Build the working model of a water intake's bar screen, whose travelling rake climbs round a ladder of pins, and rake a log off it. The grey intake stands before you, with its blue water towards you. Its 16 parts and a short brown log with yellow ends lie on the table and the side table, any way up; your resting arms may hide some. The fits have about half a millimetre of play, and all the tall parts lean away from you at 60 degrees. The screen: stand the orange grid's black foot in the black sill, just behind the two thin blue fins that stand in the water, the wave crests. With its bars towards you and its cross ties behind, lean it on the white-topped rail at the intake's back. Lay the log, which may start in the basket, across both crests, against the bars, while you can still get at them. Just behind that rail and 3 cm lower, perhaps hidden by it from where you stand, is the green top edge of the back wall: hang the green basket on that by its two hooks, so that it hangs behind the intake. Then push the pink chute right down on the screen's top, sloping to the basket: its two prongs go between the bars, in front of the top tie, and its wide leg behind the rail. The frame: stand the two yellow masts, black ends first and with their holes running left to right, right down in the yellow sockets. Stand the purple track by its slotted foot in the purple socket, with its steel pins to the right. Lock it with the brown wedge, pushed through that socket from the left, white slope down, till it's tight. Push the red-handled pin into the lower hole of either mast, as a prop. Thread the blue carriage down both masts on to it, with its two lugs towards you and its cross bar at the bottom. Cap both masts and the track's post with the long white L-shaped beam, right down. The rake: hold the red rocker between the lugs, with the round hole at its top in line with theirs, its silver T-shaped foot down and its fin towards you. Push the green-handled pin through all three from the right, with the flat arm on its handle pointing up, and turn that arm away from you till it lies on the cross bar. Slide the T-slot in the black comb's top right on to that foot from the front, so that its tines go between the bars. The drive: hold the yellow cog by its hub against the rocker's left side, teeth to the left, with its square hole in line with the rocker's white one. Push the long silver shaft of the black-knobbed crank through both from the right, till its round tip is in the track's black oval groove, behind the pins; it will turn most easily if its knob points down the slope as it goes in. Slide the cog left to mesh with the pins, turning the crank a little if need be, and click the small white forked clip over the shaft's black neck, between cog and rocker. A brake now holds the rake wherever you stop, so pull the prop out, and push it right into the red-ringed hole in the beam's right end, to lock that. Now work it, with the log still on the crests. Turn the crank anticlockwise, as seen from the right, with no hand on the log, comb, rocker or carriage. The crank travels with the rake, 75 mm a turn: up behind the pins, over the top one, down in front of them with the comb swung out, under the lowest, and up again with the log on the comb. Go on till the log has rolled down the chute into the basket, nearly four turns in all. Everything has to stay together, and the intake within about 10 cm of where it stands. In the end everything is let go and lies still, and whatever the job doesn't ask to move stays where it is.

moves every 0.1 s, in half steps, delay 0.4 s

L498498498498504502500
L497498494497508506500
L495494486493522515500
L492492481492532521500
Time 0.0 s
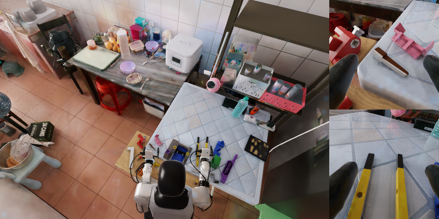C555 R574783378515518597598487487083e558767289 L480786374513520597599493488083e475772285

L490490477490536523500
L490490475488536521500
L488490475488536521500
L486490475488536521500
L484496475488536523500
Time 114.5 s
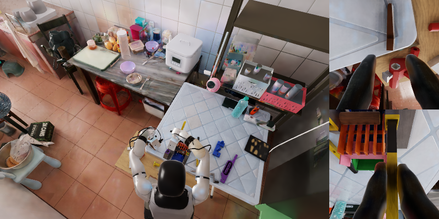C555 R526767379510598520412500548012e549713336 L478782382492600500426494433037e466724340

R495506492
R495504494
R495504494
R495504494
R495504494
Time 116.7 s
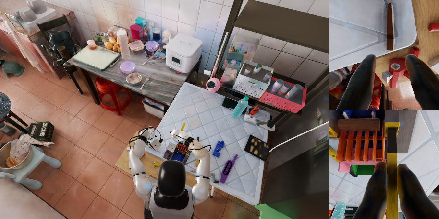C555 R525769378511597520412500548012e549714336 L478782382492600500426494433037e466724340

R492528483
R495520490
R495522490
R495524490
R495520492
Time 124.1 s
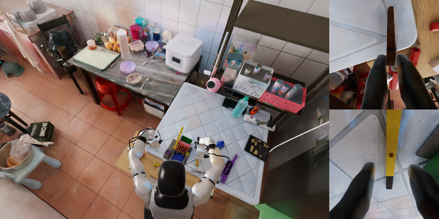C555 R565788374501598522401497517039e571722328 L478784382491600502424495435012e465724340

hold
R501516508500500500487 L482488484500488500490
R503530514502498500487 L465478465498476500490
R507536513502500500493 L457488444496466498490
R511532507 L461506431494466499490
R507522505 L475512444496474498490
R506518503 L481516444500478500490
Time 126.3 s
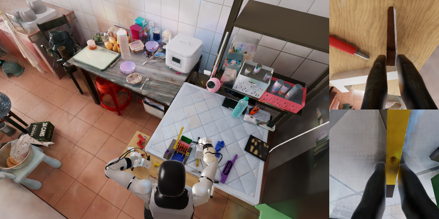C555 R566795379502597524401498517014e564728331 L458792346492600502476500403012e438719319

R497498494 L501512490
R497488494 L501508490
R497480494 L501508490
R498476498 L503508490
R497472506 L503508490
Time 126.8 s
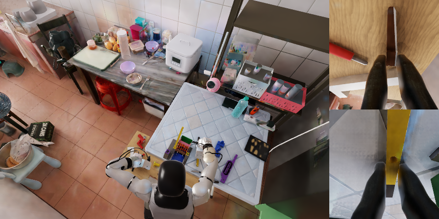C555 R565795379502597524401498516014e564728331 L458795346492600502476500403012e438720320

R497470512 L501504494
R499468512 L502502496
R499468512
R497470514506502501490
R497476514
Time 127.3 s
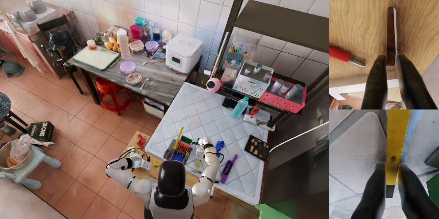C555 R565794376502598520401499515014e566726331 L458796345492600501475499403012e439720320

R499480514506502501490
R499482514506502501490
R499482514506502501490
R499482514506502501490
R499482514506502501490
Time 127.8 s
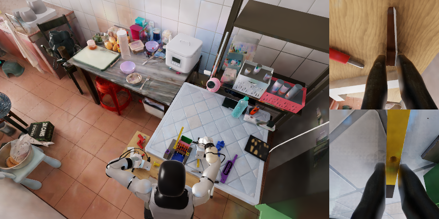C555 R565791376502598520401499515014e567725331 L458796345492600501475499403012e439720320

R499488512
R501494506
R502496504
hold
hold
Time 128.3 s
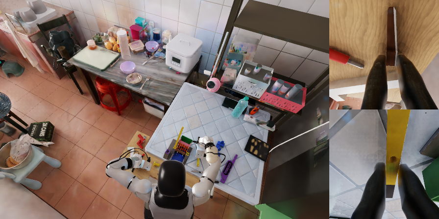C555 R565790377501598521401498516014e567724331 L458796344492600501475498403012e439720320

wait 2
R498492502502504502490 L500500500500500500514
R496482504503510506490 L500500500500498500514
R493460511503522514490 L500490500500498500511
R487442515506532520490 L502480500
R488432517506538524490 L504456500
R484430518506540526490 L504440500
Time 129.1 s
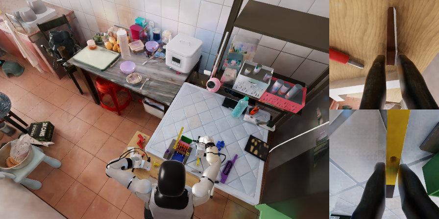C555 R565788378501597523402497518014e568723330 L458796345492600501475499403019e438720320

R480434518507538528490 L504458498
R482438518505540528490 L502482498
R485454511500540526490
R487468509499540528490
R490482505497540528490 L498498504
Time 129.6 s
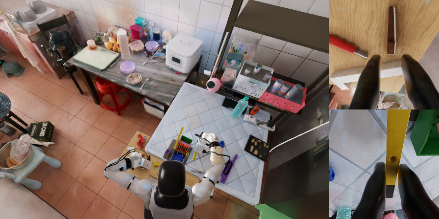C555 R564775381495596528411483542014e571719328 L459788345492600501477499403025e437718317

R494490503495540529490 L498498504
R496494500495540529490 L498498504
R496492502495540529490
R494494501493538529490
R494494499491538529490
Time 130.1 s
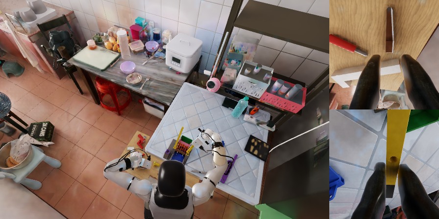C555 R563767384488594531432469566014e573717326 L459787344492600500476498403025e437717316

R493494495487536529490
R491494493485534532490
R491494489485534532490
R493494489485534532490
R491492487483534532490
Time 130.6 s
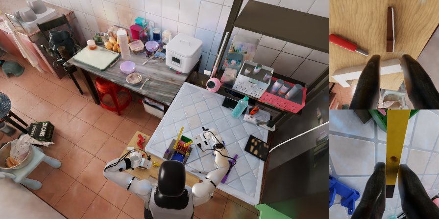C555 R563766384479593531461463584014e575718325 L459787344492600500476498403025e437717316

R487492489483532534490
R489492489483532534490
R487490487483530536490
R483486486481526538490
R479480486479524538490
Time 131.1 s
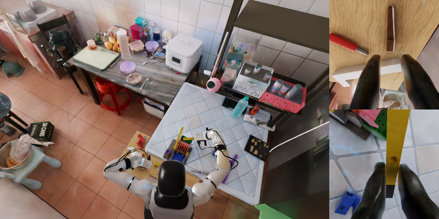C555 R562765382469591528490467594014e577718323 L459787344492600500476498403025e437717316

R479478488480522540490
R481478488480524540490
R481478488482522540490
R479478486482522540490
R479480486482520540490
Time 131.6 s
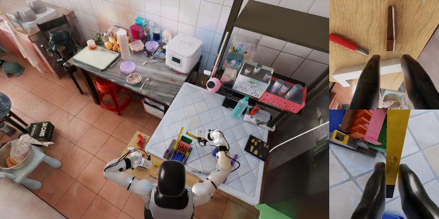C555 R559762378451584524520484597014e578719322 L459787344492600500476498403025e437717316

R479480486480520542490
R479484490482516544490
R481488494484516546490
R482492498488514545490
R482492500488514547490
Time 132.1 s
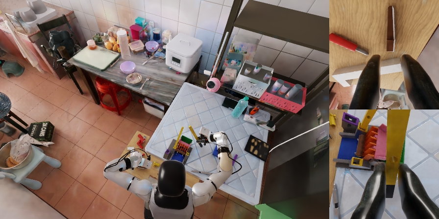C555 R556758376433571524539506592014e580720321 L459787344492600500476498403025e437717316

R482492500488512547490
R486492499488512547490
R486494497488514547490
R486496497488514547490
R486498495491510535490
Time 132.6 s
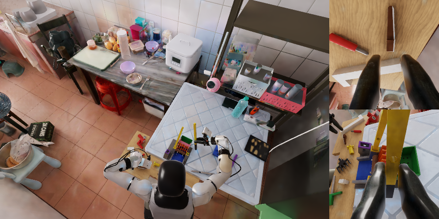C555 R552757374417549525543530585014e580725320 L459787344492600500476498403025e437717316

R490500497496506522490
R493504495499504514490
R493506495499502512490
R492502497501500508490
R494498499
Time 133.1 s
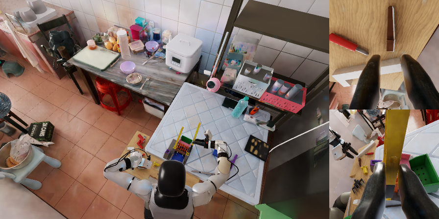C555 R549757374408525530539550577014e579731319 L459787344492600500476498403025e437717316

hold
hold
hold
hold
hold
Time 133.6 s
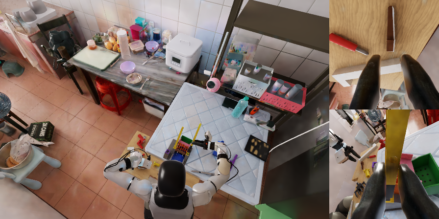C555 R548758373407521531537553576014e580733318 L459787344492600500476498403025e437717316

hold
hold
hold
R498504496
R495506492502500500490
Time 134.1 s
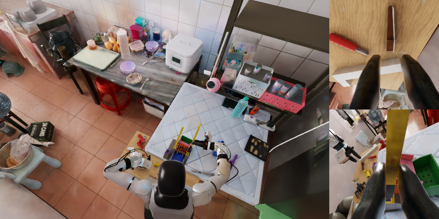C555 R548758373407520531537553576014e580733318 L459787344492600500476498403025e437717316

R493504493
R493504495
R493508495
R496506496
hold
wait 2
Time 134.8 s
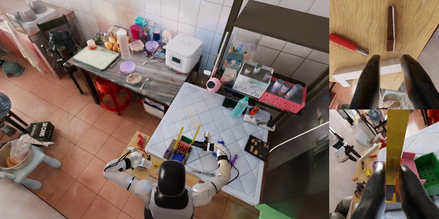C555 R547760371407520531537553576014e581733316 L459787344492600500476498403025e437717316

hold
R500502500500502502490
R500506498
R500506496
R498506496
R498508496
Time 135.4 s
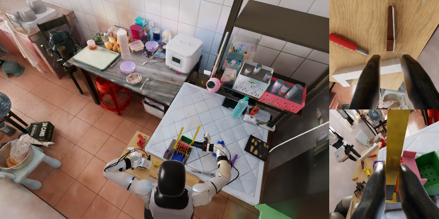C555 R546760371407520531537553577014e581734316 L459787344492600500476498403025e437717316

R497510494
R495512494498500498490
R495514492
R497514492
R497518492496500498490
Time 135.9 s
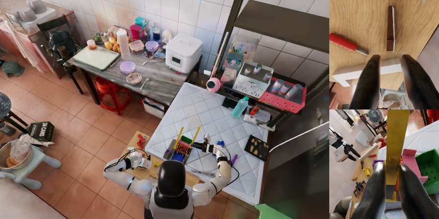C555 R546762370407519532537553576014e581735315 L459787344492600500476498403025e437717316

R497514492
R497516490
R495520488494498499490
R497516490
R497514492
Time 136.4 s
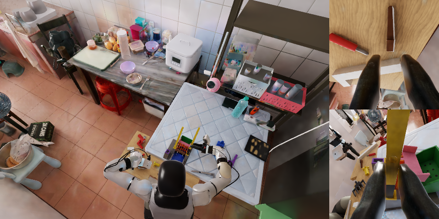C555 R546764369407520532538553576014e582736314 L459787344492600500476498403025e437717316

R499512492
R499512492
R499512492
R499512492
R499510492
R499508494
R499506494
R500504496
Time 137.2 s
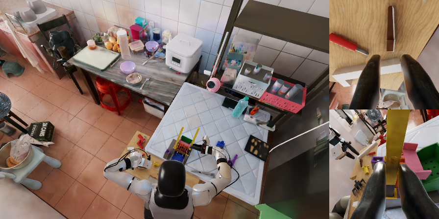C555 R545765369408520532538553576014e582736314 L459787344492600500476498403025e437717316

R500504496
hold
hold
hold
hold
R497512492498498500506
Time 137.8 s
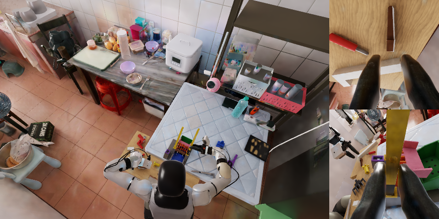C555 R545766368407521532538554575014e582736314 L459787344492600500476498403025e437717316

R495524486496498498500
R493526487
R491526489
R491528487
R491530485494500499500
R491528487494500499500
R491530485494500499500
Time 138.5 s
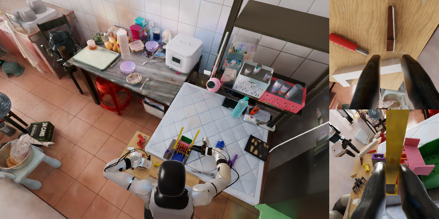C555 R545767367407520531537553576014e582737313 L459787344492600500476498403025e437717316

R491532485494498499500
R491526487
R493518491
R495512494
R495514494
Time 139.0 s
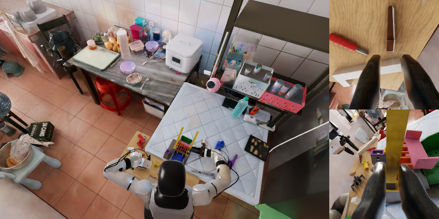C555 R544771365407521531538554575014e582739312 L459787344492600500476498403025e437717316

R495514494
R495512494
R495516492496500498500
R495516492
R495516492
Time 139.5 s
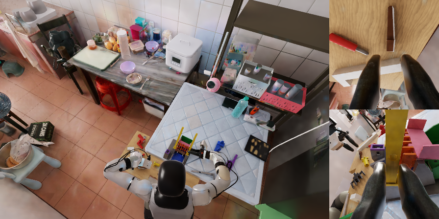C555 R543774364407522530537555575014e581740311 L459787344492600500476498403025e437717316

R495516492
R495514494
R495514494
R495514494
R495514494
R495514494
R495514494
R495514494
R495514494
R495514494
R495514494
R498506498498500500490
R500498502500500502490
R498500500500500502521
R498502500500500500521
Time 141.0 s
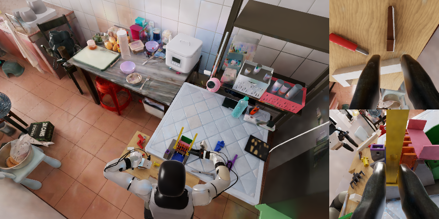C555 R543774364407521530537554576014e581741311 L459787344492600500476499403025e437717316

R501500506502504500514
R499492512506504499500
R499492512506504499500
R499492512506504499500
R501492512506504499500
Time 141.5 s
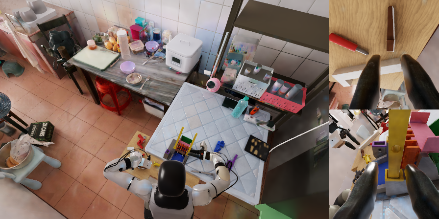C555 R543775362406522528535557574032e581741311 L459787344492600500476499403025e437717316

R507492505
R514494499
R520496494
R521498490
R531502487
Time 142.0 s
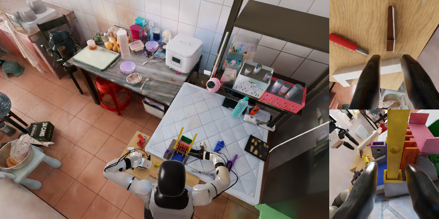C555 R543775362407522529537556575033e581741311 L459787344492600500476499403025e437717316

R537502483
R550498481492512497535
R560492480483522492535
R566488478477530490521
R562486478475532492505
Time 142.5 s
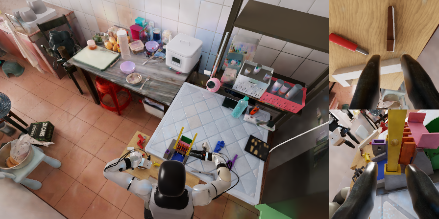C555 R547775360407522529536555575033e583740309 L459787344492600500476499403025e437717316

R563490482475534490500
R561492486475536490500
R553498491479538486500
R550502497480538484500
R546504500482538482500
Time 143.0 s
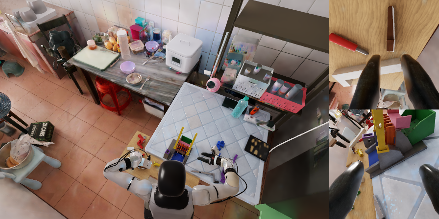C555 R562774355416535542554560559067e589732301 L459787344492600500476499403025e437717316

R546508500482538482500
R548508499482538480500
R548508499482538480500
R550508497482540480500e500482480
R550510495480540480500e500488482
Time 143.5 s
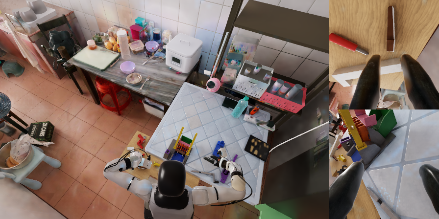C555 R575774354436553556576557532067e591723294 L459787344492600500476499403025e437717316

R551502503484538479500
R551494509486536477500
R554504499484538477500
R554506495482540478500
R556506499486538477500
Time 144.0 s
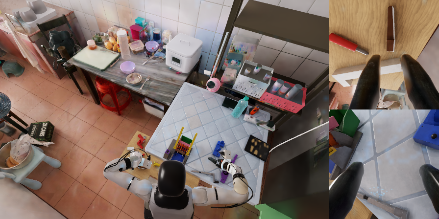C555 R585778352464571561589545500067e591718290 L459787344492600500476499403025e437717316

R560506500486536477500
R567520488484534477500
R564528480484532481500
R558528478486526483500e498536498
R537522483491518491500e498536496
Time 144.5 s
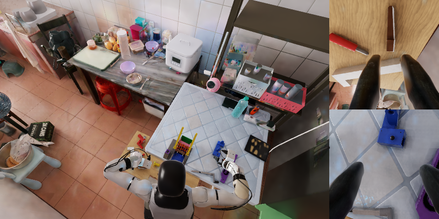C555 R595780352491581557592529473067e592720288 L459787344492600500476499403025e437717316

R535514485491514489500
R539508486493512487500
R533516485491512491500
R529518483491510491500e496528500
R525516484493510493500e494530499
